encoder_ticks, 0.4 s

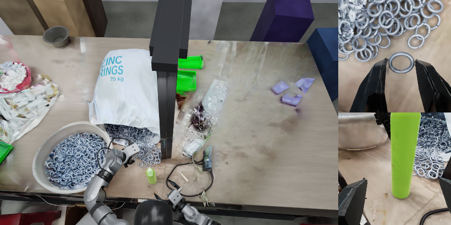R joints -2 -47 50 -35 23 -1 -11, 199 0 114, 65 74 -17, 75 -66 0, 79. L joints -66 57 -51 12 -23 56 -54, 345 161 71, 21 -33 -92, -84 -54 0, 28. Camera 20 -28 1168, 48 0 -88, 2 -100 1
2022,1517,2618,1653,2314,2034,1923,79,1294,2698,1468,2188,1788,2684,1439,28

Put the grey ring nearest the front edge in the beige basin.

2022,1517,2618,1653,2314,2034,1923,80,1247,2850,1624,2167,1716,2752,1425,15
